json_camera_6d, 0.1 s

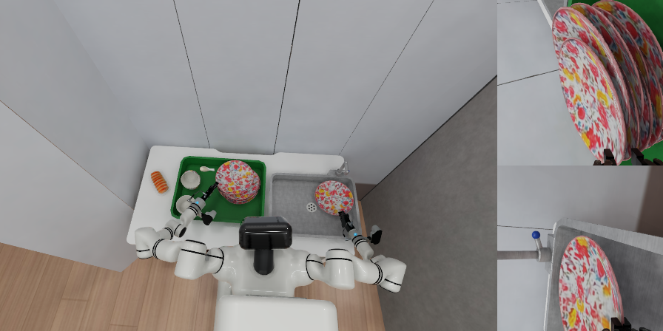R 486 256 1412, -17 -54 82, 11 82 56, 2. L -178 107 1425, 45 -56 70, -40 57 72, 24. Camera 1435, 0 -46 -89
{"right": {"position": [0.486, 0.256, 1.412], "rotation": [0.978, -0.191, 0.083, 0.112, 0.819, 0.563], "gripper": 0.002}, "left": {"position": [-0.178, 0.107, 1.425], "rotation": [0.797, 0.603, -0.031, -0.403, 0.569, 0.717], "gripper": 0.024}}

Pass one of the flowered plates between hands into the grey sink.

{"right": {"position": [0.479, 0.264, 1.435], "rotation": [0.982, -0.171, 0.074, 0.099, 0.814, 0.572], "gripper": 0.000}, "left": {"position": [-0.170, 0.098, 1.434], "rotation": [0.797, 0.603, -0.032, -0.401, 0.569, 0.718], "gripper": 0.024}}
